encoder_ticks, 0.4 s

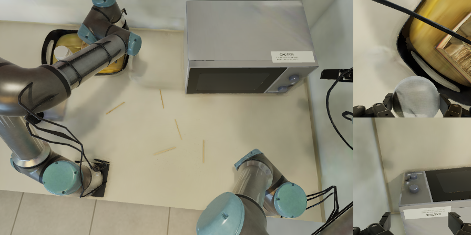R joints 45 -126 111 -96 -70 -41, 379 -462 428, 48 0 -88, 0 100 0, 88. L joints 70 -66 97 -127 -94 27, 640 286 121, 10 -10 -99, 74 67 0, 74. Camera 11 9 1012, 30 1 -95, 9 -100 1
2560,614,3309,957,1252,1577,88,2844,1293,3148,600,983,2357,74

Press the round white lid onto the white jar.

2560,614,3309,957,1252,1577,88,2999,1252,3164,616,1000,2220,60
